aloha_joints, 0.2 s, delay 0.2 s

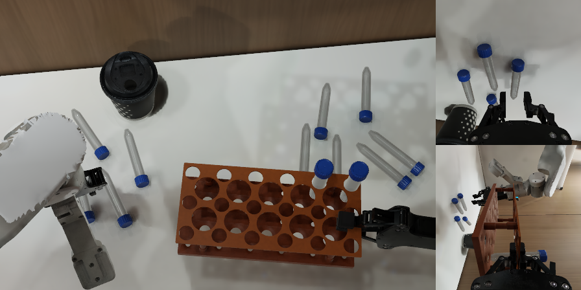R joints 35 65 -48 -90 -34 -57 -14, 437 -141 222, 24 97 0, -1 0 100, 4. L joints -105 26 129 -70 5 -30 -52, 564 201 73, 23 2 -97, -27 96 -5, 25. Camera 208 35 970, 42 -4 -91, -10 -100 0
[-1.841, 0.462, 2.246, -1.228, 0.081, -0.524, -0.914, 0.36, 0.614, 1.129, -0.832, -1.575, -0.590, -0.995, -0.250, 0.06]

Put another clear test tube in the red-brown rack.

[-1.790, 0.456, 2.212, -1.216, 0.148, -0.514, -0.925, 0.37, 0.614, 1.129, -0.832, -1.575, -0.590, -0.995, -0.250, 0.00]
